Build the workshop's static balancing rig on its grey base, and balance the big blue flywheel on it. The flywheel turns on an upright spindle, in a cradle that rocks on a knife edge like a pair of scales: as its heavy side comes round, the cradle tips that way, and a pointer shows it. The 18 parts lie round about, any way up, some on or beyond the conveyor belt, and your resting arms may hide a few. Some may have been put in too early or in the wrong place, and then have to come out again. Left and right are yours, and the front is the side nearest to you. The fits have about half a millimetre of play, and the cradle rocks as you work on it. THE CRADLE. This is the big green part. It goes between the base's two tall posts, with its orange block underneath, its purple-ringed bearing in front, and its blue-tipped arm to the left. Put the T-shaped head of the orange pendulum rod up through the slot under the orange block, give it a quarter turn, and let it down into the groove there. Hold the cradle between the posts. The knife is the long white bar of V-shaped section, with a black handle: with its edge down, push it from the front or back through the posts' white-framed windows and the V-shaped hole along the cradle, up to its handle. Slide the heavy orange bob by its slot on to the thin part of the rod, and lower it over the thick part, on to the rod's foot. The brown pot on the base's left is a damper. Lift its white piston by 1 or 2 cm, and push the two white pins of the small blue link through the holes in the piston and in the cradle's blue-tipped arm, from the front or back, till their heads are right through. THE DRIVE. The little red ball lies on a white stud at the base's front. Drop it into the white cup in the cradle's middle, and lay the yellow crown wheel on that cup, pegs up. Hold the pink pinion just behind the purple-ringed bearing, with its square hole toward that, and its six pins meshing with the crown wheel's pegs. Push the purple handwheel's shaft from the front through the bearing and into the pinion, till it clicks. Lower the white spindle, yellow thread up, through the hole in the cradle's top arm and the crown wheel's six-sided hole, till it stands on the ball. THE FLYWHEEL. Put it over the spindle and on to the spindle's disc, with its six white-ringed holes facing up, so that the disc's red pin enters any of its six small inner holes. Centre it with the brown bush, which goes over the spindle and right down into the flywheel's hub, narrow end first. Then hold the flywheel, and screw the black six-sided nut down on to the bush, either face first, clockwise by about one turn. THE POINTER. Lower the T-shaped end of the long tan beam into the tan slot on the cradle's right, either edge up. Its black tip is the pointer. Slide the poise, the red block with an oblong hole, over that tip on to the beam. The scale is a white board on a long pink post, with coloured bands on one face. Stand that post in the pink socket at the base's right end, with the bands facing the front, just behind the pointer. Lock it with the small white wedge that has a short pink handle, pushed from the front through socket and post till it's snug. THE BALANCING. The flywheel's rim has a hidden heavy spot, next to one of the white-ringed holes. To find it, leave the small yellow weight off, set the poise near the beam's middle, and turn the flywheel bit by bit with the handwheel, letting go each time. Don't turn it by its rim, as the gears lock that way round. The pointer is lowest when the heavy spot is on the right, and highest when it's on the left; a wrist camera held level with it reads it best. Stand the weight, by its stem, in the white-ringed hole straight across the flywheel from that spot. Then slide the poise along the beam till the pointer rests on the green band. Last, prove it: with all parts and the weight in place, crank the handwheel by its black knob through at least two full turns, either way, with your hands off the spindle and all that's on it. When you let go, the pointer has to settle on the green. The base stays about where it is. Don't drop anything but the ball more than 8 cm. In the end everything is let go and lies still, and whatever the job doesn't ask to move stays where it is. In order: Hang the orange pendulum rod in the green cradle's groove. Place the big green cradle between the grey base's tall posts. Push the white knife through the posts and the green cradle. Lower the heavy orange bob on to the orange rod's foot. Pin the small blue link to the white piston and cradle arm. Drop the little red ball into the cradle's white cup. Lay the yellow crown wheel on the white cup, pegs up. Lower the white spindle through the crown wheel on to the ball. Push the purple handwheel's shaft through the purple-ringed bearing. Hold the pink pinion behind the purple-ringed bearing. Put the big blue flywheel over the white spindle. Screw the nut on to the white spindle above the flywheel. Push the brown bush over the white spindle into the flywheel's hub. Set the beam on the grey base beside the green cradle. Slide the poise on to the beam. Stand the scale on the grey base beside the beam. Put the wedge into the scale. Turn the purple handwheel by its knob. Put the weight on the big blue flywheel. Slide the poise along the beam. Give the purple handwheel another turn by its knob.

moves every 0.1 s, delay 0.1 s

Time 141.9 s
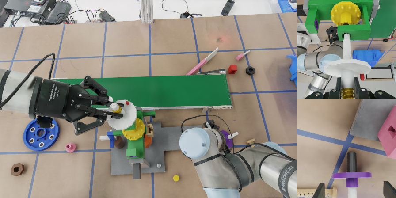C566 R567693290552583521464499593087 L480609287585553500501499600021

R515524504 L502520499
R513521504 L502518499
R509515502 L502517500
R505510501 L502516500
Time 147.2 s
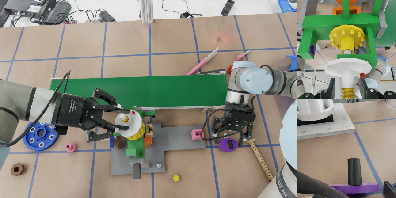C566 R568695281487558419401500516087 L482623287585553499501500600041

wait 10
R500501500504502501500 L495496500
R499501500507503502500 L489493501
R499501500517508504500 L475484501
R498501501526513505500 L463476502
R498502502536518507500 L458479504497497501500
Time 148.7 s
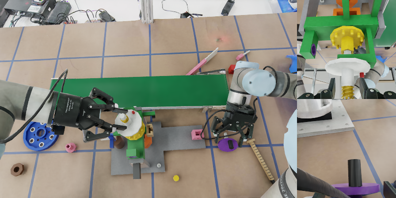C566 R568695281483564425402496519087 L478622287585553499501500600041

R498502503544522509500 L456483506494495501500
R498502503549524510500 L459496510487491501500
R498501504551525511500 L462508514482488500500
R498500504548523510500 L458524520472481500500
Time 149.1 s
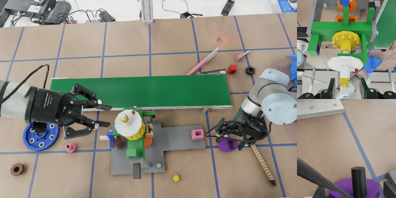C566 R568696282464585463409476534087 L467619289584554500494509599041

R498500504543521508500 L453536524465476500500
R498499503534516506500 L448545526458472500500
R499500502525512504500 L444551525453469500500
R499500502516508503500 L441554522451467499500
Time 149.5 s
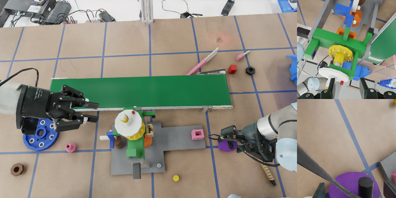C566 R567696283455589494416461537087 L456628295584554501476536590041

R499500501510505502500 L440555519449467498500
R499500501505503501500 L440556514449466497500
L440556511449467497500
L441555506448467496500
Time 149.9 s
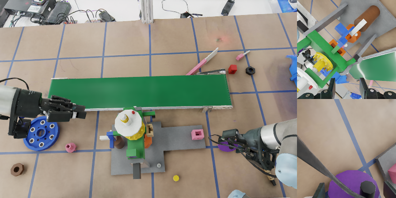C566 R567696283454589503418456537087 L440643299585552502455572553041

L442555503448467496500
L444554498448467495500
L446553495448467494500
L448552491448468493500
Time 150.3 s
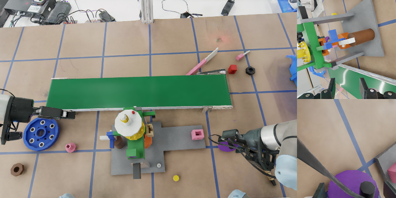C566 R567696283454589503418456537087 L426656299587550504450587504041

L450551488448468492500
L453549484447469491500
L455548481447470490500
L458547478447470489500
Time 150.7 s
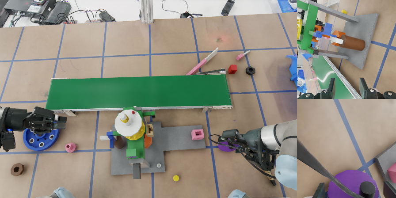C566 R567696283454589503418456537087 L415668296589545506462580454041

L460546476447471488500
L463544474447471487500
L466543472447472487500
L475532478460479490500
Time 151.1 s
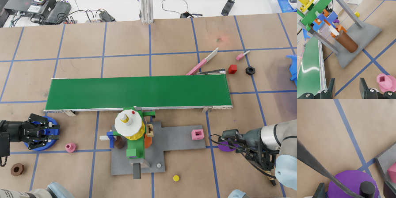C566 R567696283454589503418456537087 L407677290591540509482558421041

L484521485472486493500
L491512491484492496500
L496506496492496498500
L498503498496498499500
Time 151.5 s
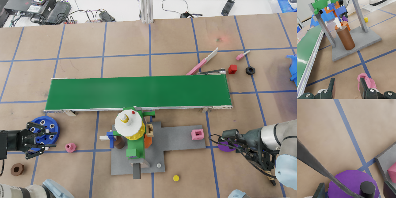C566 R567696283454589503418456537087 L403683287592537511495539408041

hold
hold
hold
L495508493489494496500
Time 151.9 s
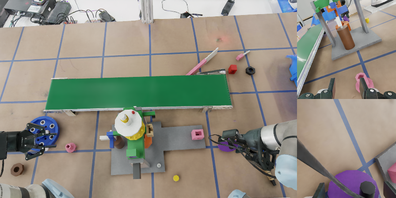C566 R567696283454589503418456537087 L403683286592536511496537407041

L489516485477489492500
L487521481470486490500
L487522479467484489500
L490519482472487490500
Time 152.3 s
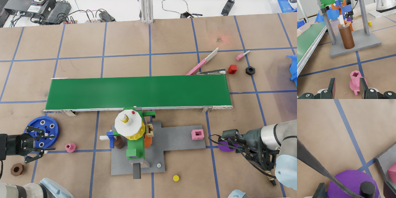C566 R567696283454589503418456537087 L400687283594533513507520402041

L492514486478490492500
L495509491486494495500
L497505495492496497500
L499503497496498499500
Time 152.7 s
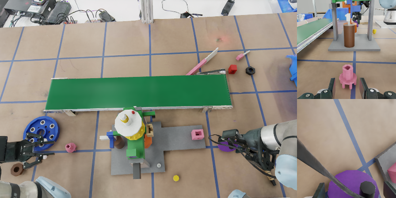C566 R567696283454589503418456537087 L398690280594529515516501401041

hold
hold
hold
hold
